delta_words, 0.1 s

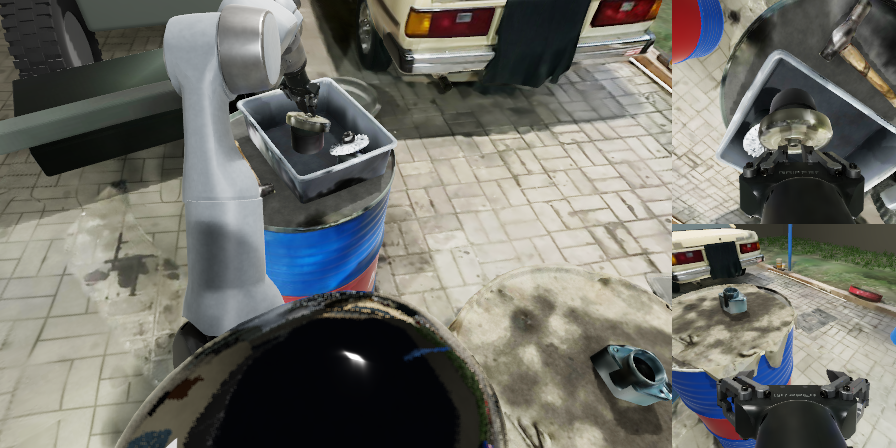R 505 698 -184, 47 57 67, 82 1 -58, 102. L -63 622 906, 17 93 34, -90 0 43, 20. Camera 866, 0 75 66, 100 0 0

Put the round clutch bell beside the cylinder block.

L right 2 up 1 near 1 tipaway 0 close 20
